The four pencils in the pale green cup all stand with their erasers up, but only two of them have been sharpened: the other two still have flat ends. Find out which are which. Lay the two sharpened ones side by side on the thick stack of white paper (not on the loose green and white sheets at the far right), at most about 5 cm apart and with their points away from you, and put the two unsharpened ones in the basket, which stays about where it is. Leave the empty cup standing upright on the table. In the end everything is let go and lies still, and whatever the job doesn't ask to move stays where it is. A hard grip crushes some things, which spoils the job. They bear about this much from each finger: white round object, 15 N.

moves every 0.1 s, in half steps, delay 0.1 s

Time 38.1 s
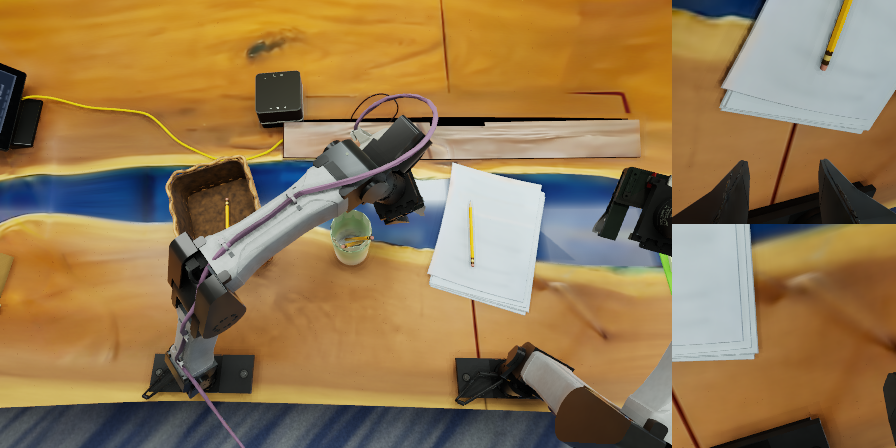C567 R611646305517586548595499468087 L531668326544587522584451524028

L427458476465508476500
L435462475469508478500
L431458473467508476500
L430458467465508476500
L439462469469508478500
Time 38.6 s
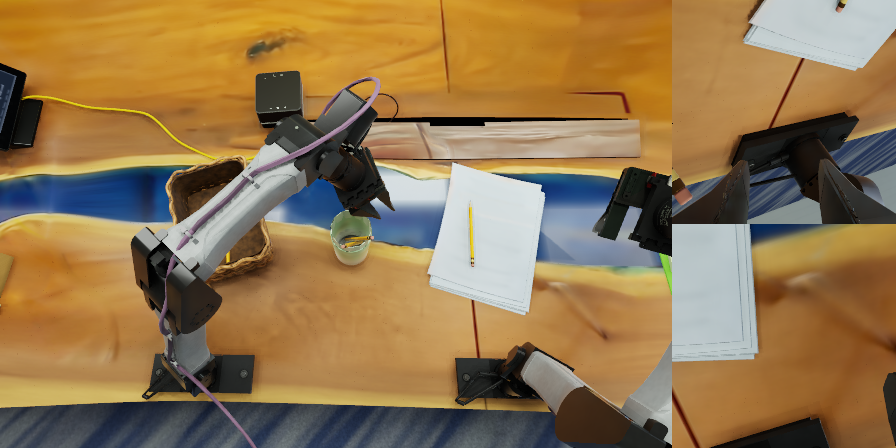C567 R611646305517586548595499468087 L516665324552586502580451536027

L437460469467506476500
L434462461463508474500
L448466465473506477500
L453466470473506475500
L456468462469508476500
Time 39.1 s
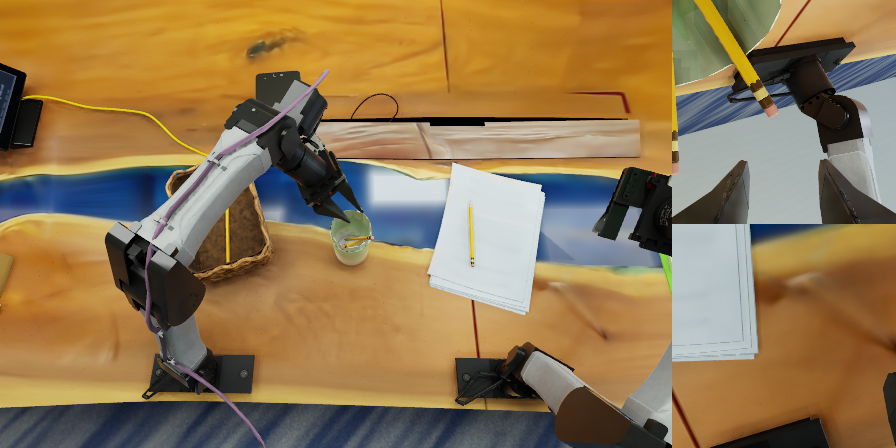C567 R611646305517586548595499468087 L504662322558580484575454547028

L462472466473506479500
L471484473473506479500
L477494471469506480500
L481502473469506480500
L491514482473504483500
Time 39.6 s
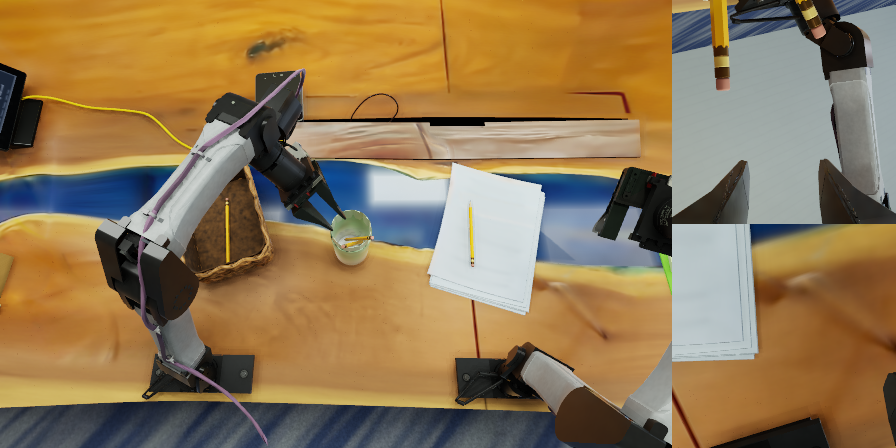C567 R611646305517586548595499468087 L497658316564570468573458554028

L499518484477504487500
L503518484477502489500
L503518486477502489500
L503520486476502491500
L503518488478502491500
